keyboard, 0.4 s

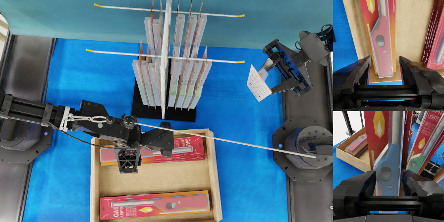R 247 654 247, -79 39 -47, -53 -6 85, 36. L -97 791 99, 0 100 -8, 4 -8 -100, 50. Camera 916, 1 96 27, 100 -1 0

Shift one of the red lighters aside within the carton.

R> d7 f27 w49 k2 e12 j10 x36 L> a1 f13 s1 i2 q1 j1
